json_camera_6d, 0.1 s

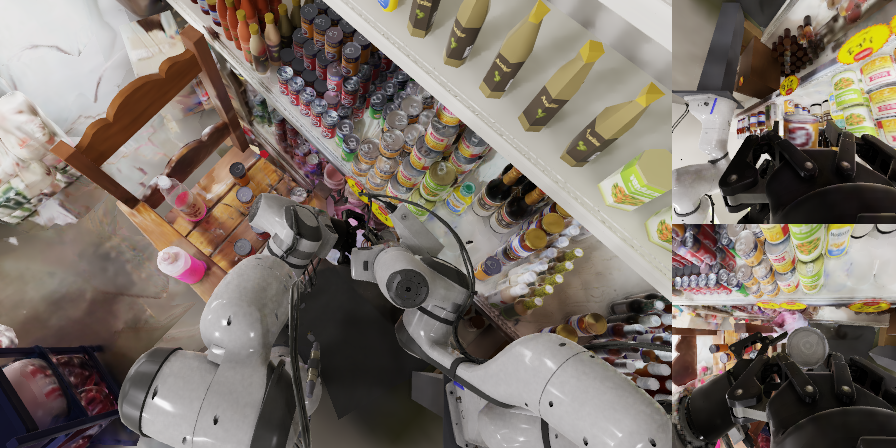R 115 50 1008, -2 -17 98, 69 71 14, 56. L 95 55 1048, 79 26 56, 9 -95 31, 76. Camera 1335, 0 -30 -95
{"right": {"position": [0.115, 0.050, 1.008], "rotation": [0.720, -0.686, -0.108, 0.694, 0.707, 0.136], "gripper": 0.056}, "left": {"position": [0.095, 0.055, 1.048], "rotation": [-0.611, 0.193, 0.768, 0.089, -0.947, 0.309], "gripper": 0.076}}

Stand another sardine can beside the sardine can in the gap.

{"right": {"position": [0.111, 0.048, 1.009], "rotation": [0.722, -0.684, -0.106, 0.692, 0.709, 0.135], "gripper": 0.015}, "left": {"position": [0.097, 0.056, 1.047], "rotation": [-0.615, 0.191, 0.766, 0.087, -0.948, 0.306], "gripper": 0.076}}
